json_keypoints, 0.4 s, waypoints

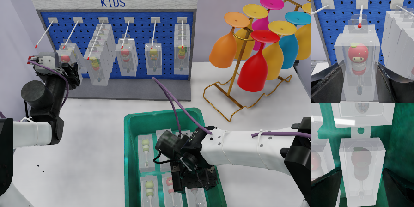R 170 -82 26, 23 -6 -97, 11 -99 9, 62. L 476 312 244, 97 -3 23, -3 -100 0, 48. Camera -122 -4 751, 65 5 -76, 2 -100 -4
{"right": {"points": [141.9, -74.9, 142.8, 165.4, -41.3, 22.8, 174.1, -122.6, 29.8]}, "left": {"points": [359.8, 315.3, 216.4, 475.4, 277.8, 244.6, 477.5, 345.6, 244.3]}}

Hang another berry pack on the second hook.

{"right": {"points": [141.7, -73.8, 143.4, 165.4, -41.9, 23.0, 173.9, -122.8, 31.0]}, "left": {"points": [381.5, 314.6, 215.1, 497.0, 283.2, 243.7, 498.9, 338.1, 243.7]}}
